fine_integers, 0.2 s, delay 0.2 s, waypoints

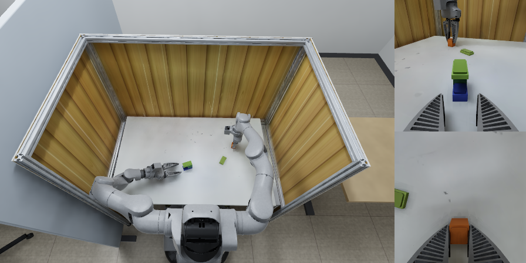R 627 -264 35, 0 0 -100, 98 -20 0, 32. L 429 144 38, 31 -87 -38, -94 -34 0, 56. Camera -135 21 1416, 53 -1 -85, 1 -100 1
62681,-26401,3475,24372,19800,-9,3226,42891,14395,3804,17860,-12566,11977,5645

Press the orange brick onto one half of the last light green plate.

62315,-26183,4728,24397,19794,-2,0,42935,14416,3851,17840,-12557,11988,5764
